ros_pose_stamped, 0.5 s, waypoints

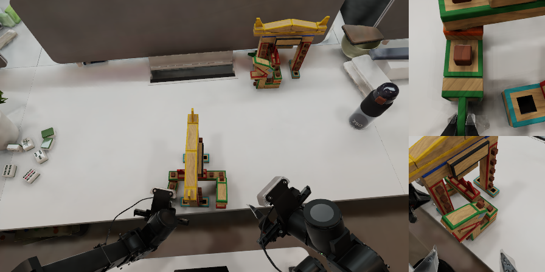R 182 -163 259, 62 54 -57, 65 -76 -2, 50. L 244 95 24, 68 -18 -71, -26 -97 -1, 6. Camera 39 -28 903, 46 -1 -89, -7 -100 -2
right_pose: {position: {x: 0.1819, y: -0.1633, z: 0.2586}, orientation: {x: -0.833, y: -0.302, z: -0.432, w: 0.166}}
right_gripper: {position: 0.0498}
left_pose: {position: {x: 0.2442, y: 0.0948, z: 0.0236}, orientation: {x: 0.918, y: -0.124, z: 0.375, w: 0.047}}
left_gripper: {position: 0.0056}

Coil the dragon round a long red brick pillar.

right_pose: {position: {x: 0.1840, y: -0.1632, z: 0.2618}, orientation: {x: -0.828, y: -0.307, z: -0.440, w: 0.163}}
right_gripper: {position: 0.0502}
left_pose: {position: {x: 0.2451, y: 0.0919, z: 0.0238}, orientation: {x: 0.922, y: -0.072, z: 0.379, w: 0.031}}
left_gripper: {position: 0.0000}
